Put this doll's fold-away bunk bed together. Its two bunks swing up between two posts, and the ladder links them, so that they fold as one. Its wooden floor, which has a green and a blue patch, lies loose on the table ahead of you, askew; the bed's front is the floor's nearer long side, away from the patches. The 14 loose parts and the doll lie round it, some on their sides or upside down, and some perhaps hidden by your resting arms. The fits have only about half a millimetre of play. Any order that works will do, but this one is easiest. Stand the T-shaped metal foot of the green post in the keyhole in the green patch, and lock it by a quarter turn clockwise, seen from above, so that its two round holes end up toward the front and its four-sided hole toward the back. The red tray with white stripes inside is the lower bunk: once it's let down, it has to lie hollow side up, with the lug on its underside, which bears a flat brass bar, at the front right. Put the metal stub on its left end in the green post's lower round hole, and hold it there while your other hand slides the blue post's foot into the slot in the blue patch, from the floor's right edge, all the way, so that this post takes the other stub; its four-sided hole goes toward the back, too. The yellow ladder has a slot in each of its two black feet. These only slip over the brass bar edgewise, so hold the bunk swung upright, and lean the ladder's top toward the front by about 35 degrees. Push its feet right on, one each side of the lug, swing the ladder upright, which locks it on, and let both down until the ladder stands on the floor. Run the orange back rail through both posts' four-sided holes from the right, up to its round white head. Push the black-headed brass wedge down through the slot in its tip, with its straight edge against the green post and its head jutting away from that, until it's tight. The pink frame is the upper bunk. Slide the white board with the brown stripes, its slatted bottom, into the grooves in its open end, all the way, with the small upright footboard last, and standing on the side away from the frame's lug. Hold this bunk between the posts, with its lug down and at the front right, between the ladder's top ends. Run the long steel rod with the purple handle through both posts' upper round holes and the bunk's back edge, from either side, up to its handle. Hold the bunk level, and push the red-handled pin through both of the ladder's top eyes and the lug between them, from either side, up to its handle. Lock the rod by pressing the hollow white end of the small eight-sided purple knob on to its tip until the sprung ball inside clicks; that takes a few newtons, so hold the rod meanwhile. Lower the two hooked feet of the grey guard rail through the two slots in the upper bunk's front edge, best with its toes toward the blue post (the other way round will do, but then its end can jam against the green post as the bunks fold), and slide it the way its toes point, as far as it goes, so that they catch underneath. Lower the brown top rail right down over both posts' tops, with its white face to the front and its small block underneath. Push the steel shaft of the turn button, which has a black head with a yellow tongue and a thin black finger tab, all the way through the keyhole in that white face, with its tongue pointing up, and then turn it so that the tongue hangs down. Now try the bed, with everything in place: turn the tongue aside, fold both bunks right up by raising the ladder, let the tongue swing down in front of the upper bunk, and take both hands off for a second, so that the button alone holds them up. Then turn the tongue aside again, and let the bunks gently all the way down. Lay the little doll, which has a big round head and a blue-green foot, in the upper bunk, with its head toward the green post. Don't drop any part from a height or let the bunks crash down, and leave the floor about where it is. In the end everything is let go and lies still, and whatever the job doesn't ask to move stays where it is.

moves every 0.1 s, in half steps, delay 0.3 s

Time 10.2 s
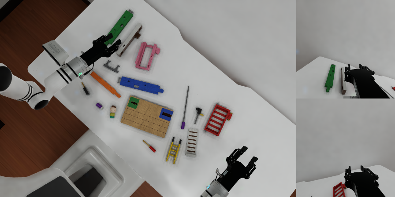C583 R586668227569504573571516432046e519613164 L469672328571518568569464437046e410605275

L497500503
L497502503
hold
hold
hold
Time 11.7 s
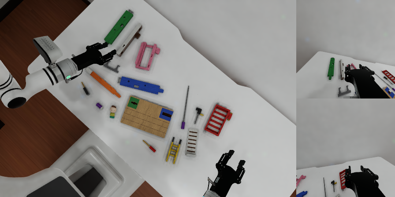C583 R573667224558531576575515436046e538592168 L464669317572543554568471433046e414586288

R455482490474486520500 L489472456486518529500
R453480491476486518500 L489472456484516527500
R455480492476488518500 L489472456484516527500
R458482493476488518500 L492474461487516525500
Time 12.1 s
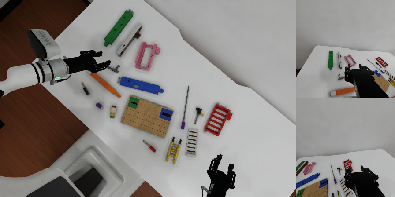C583 R562665221544554572579515441046e544573173 L461666306566565539565477428046e421566292

R474484497485492510500 L500478477492510514500
R480486499490494508500 L501486488498506508500
R474492495487494511500 L496492493498504506500
R480490499489494509500 L498494493498504506500
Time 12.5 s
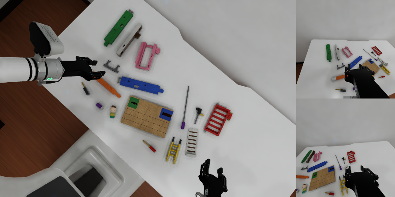C583 R553663218529571564582516445046e544556178 L458662297556580524561480424046e427547289

R483490502492494506500 L499494498
R486494498493496504500 L501496496497502503500
R492494500
R492494500497496503500 L503496505
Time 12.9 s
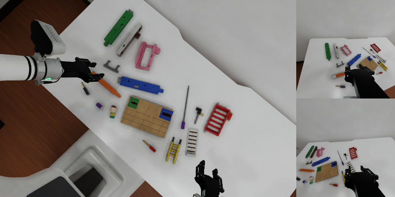C583 R548662217521578559583517447046e542547180 L458660294553582521560481422046e428542287

R488496497495496505500 L501496504
R488494499493496504500 L501498504
R490494499495498505500
R495496503
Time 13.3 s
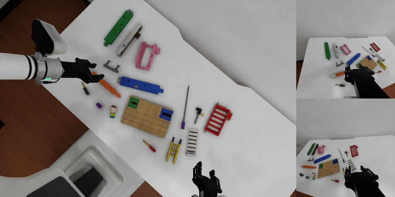C583 R546661216518581556584518448046e541543181 L457660294552583519559481422046e428541287

hold
hold
hold
L495516519502496501500
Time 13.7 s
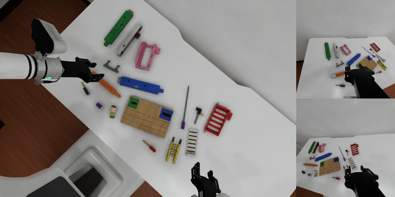C583 R544661216515583554584518448046e540540181 L458660294552583519560481422046e428541287

L494530538503492503500
L491544547505488505500
L493548548505490505500
L489550547503490505500
L489550549503488505504
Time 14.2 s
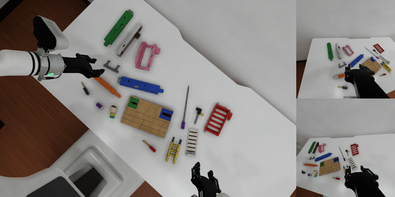C583 R544661216515583554584518448046e540540181 L457664300550583524563484424046e429544287

L491552549505488505500
L491552547505490505500
L495534528501494502500
L492534529501492502500
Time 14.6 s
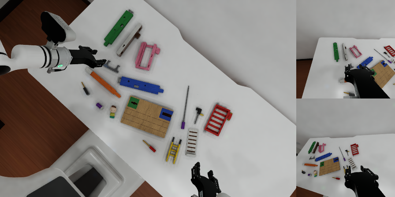C583 R544661216515583554584518448046e540540181 L455673312545584531570489429048e431551288

L492544544503488503500
L491552549505488505500
L495536528501494504500
L495536526501494502500
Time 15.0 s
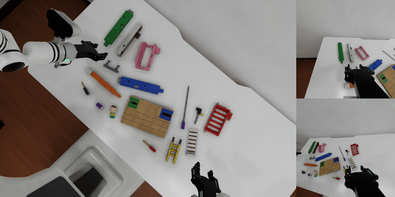C583 R544661216515583554584518448046e540540181 L454680321541584536574493434049e431558288

L493544542503490503500
L490548543503488503500
L495534526501494502500
L497532518499496502505
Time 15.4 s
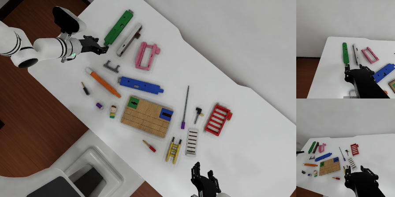C583 R544661216515583554584518448046e540540181 L453688330536584541579497438049e431566288

L501532519502496501505
L500532516
L499528510499498502500
L498520506
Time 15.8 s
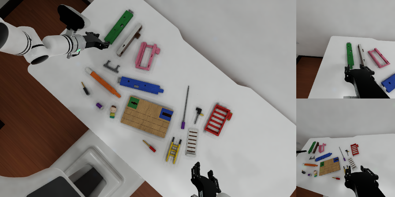C583 R544661216515583554584518448046e540540181 L452694337533583545582499442052e430573287

L501516502
L502518501
L502518501
L504518501
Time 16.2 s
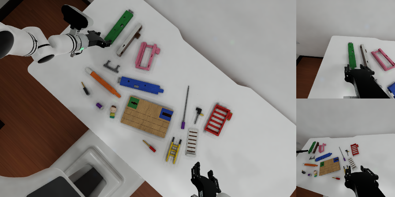C583 R544661216515583554584518448046e540540181 L453698340532583546582500443054e429578286

L502516501
L501514498
L499510496
L499506496
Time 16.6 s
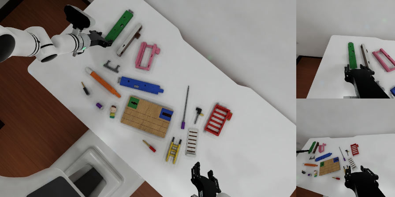C583 R544661216515583554584518448046e540540181 L454701342532583546582500443054e428581286

L499504496
L499504496
L499504496
L499504496
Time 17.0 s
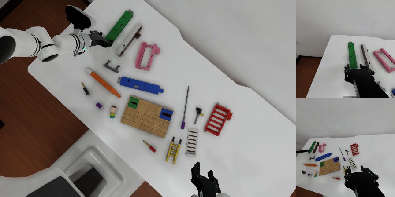C583 R544661216515583554584518448046e540540181 L454702342532583546582500443054e427582286

L499502496
hold
hold
hold
hold
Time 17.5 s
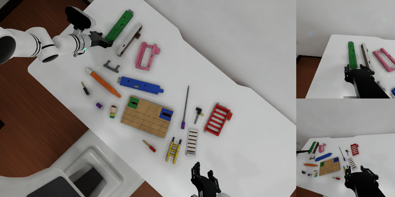C583 R544661216515583554584518448046e540540181 L453702341531583545582500443054e427582286

L505510505
L508520508500498500500
L502518507
L501516502500500500494
L500514506500500500494
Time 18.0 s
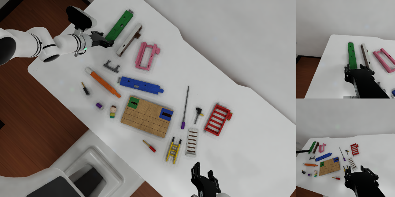C583 R544661216515583554584518448046e540540181 L455703342532583546582500443054e426583286

L499516504
L497510503
L499510504
L500512506
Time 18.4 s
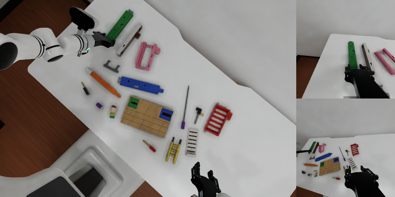C583 R544661216515583554584518448046e540540181 L456706344532583546583499444049e424587284

L499508504
L496506501
L498506501
L498504501500500500493
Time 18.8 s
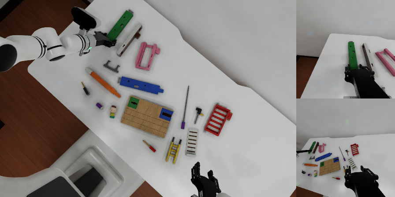C583 R544661216515583554584518448046e540540181 L456708345532583546583499444048e422590284

L496502501499500502493
hold
hold
hold
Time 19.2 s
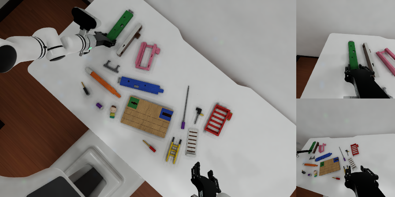C583 R544661216515583554584518448046e540540181 L456709345532583546583499444044e422591283

hold
L499500502500498500460
L500500500500500500460
L501500498500500500463
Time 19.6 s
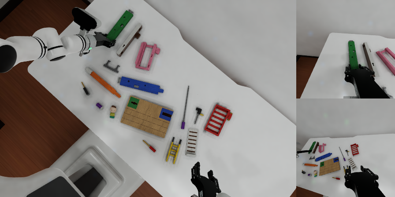C583 R544661216515583554584518448046e540540181 L456709345531583545583500444042e422591283

L501500498500500500463
L502500501500500500463
hold
hold
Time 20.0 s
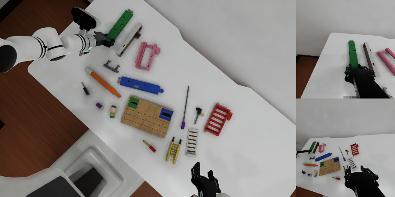C583 R544661216515583554584518448046e540540181 L456709345531583546583500444038e422591283

L497502497
L497502497
hold
hold
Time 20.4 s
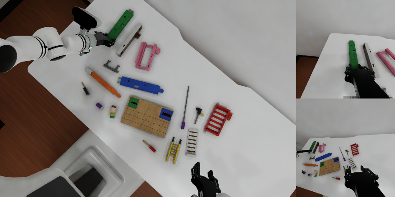C583 R544661216515583554584518448046e540540181 L456708345531583546583500444038e422591283

hold
R493496511504498501500 L502478501
R487494524508498502500 L500456500
R481494532512498503500 L510434501499494496490
R477494533511500505500 L518424496498490491490
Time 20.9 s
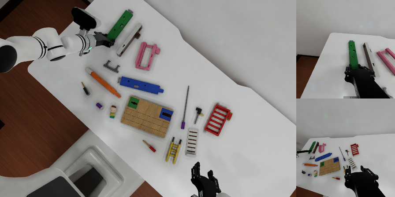C583 R544661216515583554584519449046e540540181 L456708344531584545583500444038e423589284

R481496526509500505500 L518436496498492491490
R478492535513498506500 L524446488495484488490
R468490547517496507500 L532448473492476485490
R478494535514498504500 L528462481494484490490
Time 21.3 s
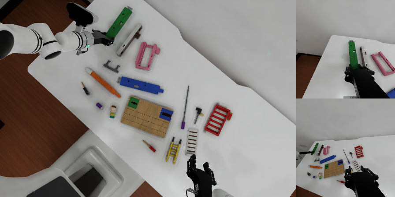C583 R540659223512579560584524451046e540542182 L457697342532584545585496447038e429577286

R476496535513498506494 L529466479493482488490
R470490550519498507494 L531464469490474483490
R478492534513498506500 L526474480495484488490
R477496531511496505500 L526472480492484490490
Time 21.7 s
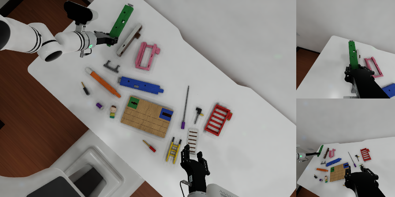C583 R535657231508572569584533456045e541546182 L462689337532583544590486460038e434568286

R470490550517496507500 L532464467488474484490
R461488560522494510500 L542456460489472480490
R462490556522494510500 L542456462489472480490
R464490557521496508494 L542458462488472482490
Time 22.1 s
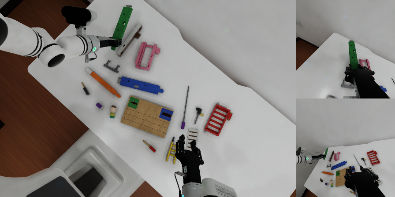C583 R529655240504564576583541462040e542551183 L468684331533584544594475475038e438561284

R461490558521496508494 L543456464488472482490
R460490557522494510495 L543456462488472482490
R460490555522494510500 L541456463488472482490
R477496531511496505500 L527472478492484490490
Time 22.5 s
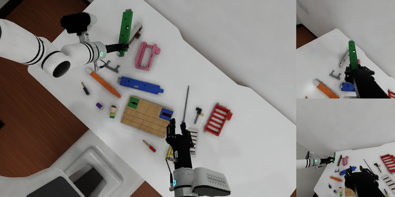C583 R521651253497551586581551473037e542559185 L476676322535583543592462498038e443554280

R477496533511496505500 L524472480492484490490
R470490550517496507500 L529466469488474484490
R474494534511496505500 L527474476493486488490
R475496532511496505500 L526472480494484490490
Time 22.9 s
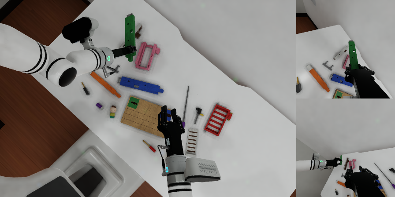C583 R515649263491539592579559482034e540567187 L482669315537583543587453516038e446547276

R472492548515496506500 L531464469488474484490
R467494551515496506495 L546458454486474482490
R474500541509496505495 L534460466488474484490
R485502523 L525474478492486490490
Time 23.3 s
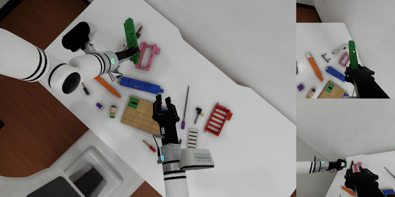C583 R510647272487529595577563491034e538573189 L488664309538582542578447533038e447542273

R491502516 L520480481494488492490
R495502517502500501500 L520478481492484492490
R496502515 L523478477492488492490
R497502512 L517484484494490492490
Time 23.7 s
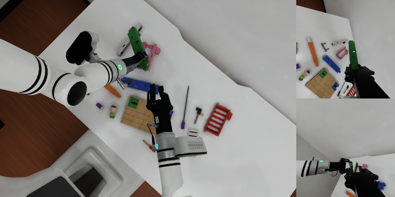C583 R505647279485524596575566496029e534578192 L494658302539582542567443548038e449537268

R498502508 L508490492497492495490
R500502508 L508490494499494498490
R500502508 L508490492497494497490
R499502510 L510490492497494495490
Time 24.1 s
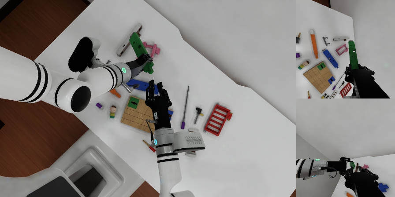C583 R505647282484523596575566496029e533579193 L497654298540582541560443556038e450534265

R499502510 L510490492497492495490
R500502508 L508488492497492495490
R500502506 L508492492497496497490
L503496497
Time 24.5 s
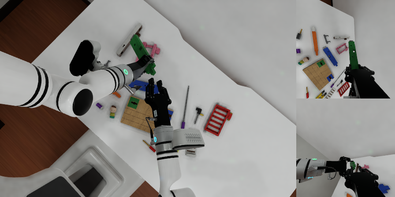C583 R504647283484523596575566496029e532579193 L499653296540582541556443560038e450533263

L501496502
L501496504
L499498504
L501498504
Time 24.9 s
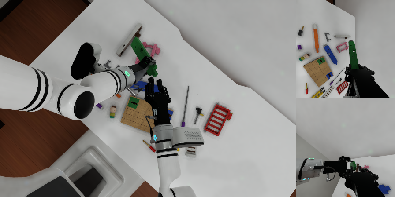C583 R504648284484523596575566496029e532579194 L500652295541582540554443562038e451532262

L499498504
hold
hold
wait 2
R499500512502498501500
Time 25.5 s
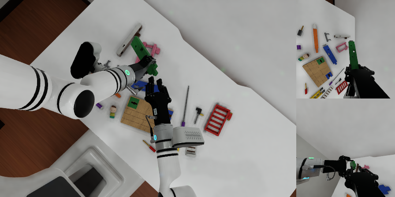C583 R504648285485523596575566496029e532579194 L500651295541582541554443562038e450532262

R498500522502496499500
R498500516
R496502514500498500493
R496504515500500500493
R494502515
R494504513
